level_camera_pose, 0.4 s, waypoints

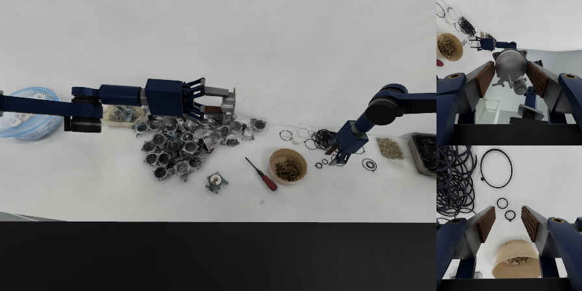R 446 720 385, -3 100 -3, 0 -3 -100, 41. L 14 386 363, 100 8 -1, 8 -99 7, 50. Base. Head 0 58. Camera 778, 0 85 52, 100 0 0
R611680346497600497500497400041 L503596341600508499508401507050 B500500500 E500500

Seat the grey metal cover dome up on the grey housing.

R613681348500600500504500400042 L503596341600507499508400506008 E500499
